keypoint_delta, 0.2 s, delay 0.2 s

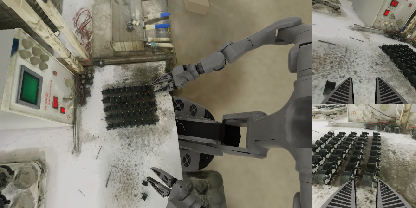R -1 866 308, -85 47 -22, -24 1 97, 39. L -17 814 -124, -74 47 47, 33 -36 87, 42. Camera 885, 0 97 24, 100 0 0

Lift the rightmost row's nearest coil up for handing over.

R502498503498499506500499497 L500500501502499504499502496
